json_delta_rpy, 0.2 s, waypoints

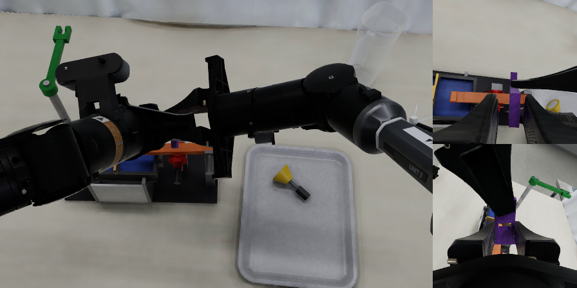R 315 41 218, 4 89 -46, 93 14 35, 25. L 296 68 250, 66 -21 -72, 4 -95 31, 22. Camera -15 -45 743, 50 4 -86, 8 -100 0

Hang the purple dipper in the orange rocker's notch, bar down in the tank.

{"right": {"position": {"x": 0.8, "y": -0.5, "z": 0.2}, "rotation": {"roll": 0.3, "pitch": -0.1, "yaw": 0.1}, "grip": 0.13}, "left": {"position": {"x": 2.3, "y": -4.5, "z": -2.5}, "rotation": {"roll": 0.2, "pitch": -0.4, "yaw": -1.0}, "grip": 0.21}}
